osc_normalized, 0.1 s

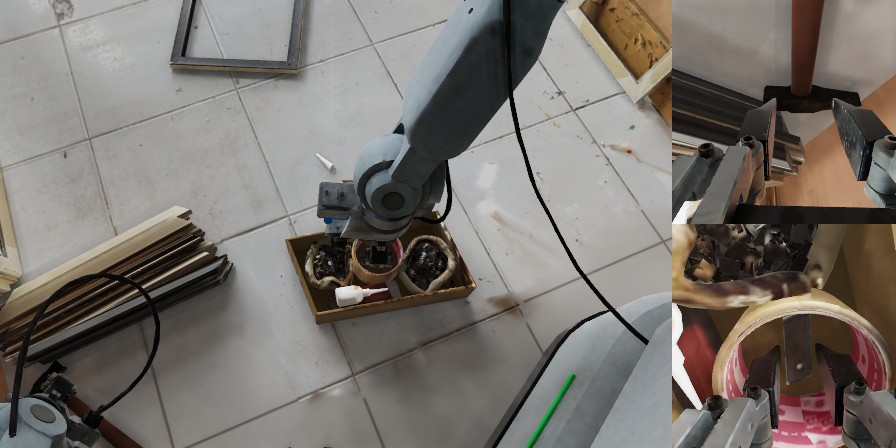R 342 -114 22, -1 1 -100, 56 -83 -1, 25. L 582 365 59, 44 3 -90, -8 100 0, 36. Camera 219 147 864, 23 -30 -93, -78 -62 0

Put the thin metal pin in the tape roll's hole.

[0.000, 0.000, 0.000, 0.000, 0.000, 0.000, 0.36, 0.000, 0.000, 0.000, 0.000, 0.000, 0.000, 0.28]
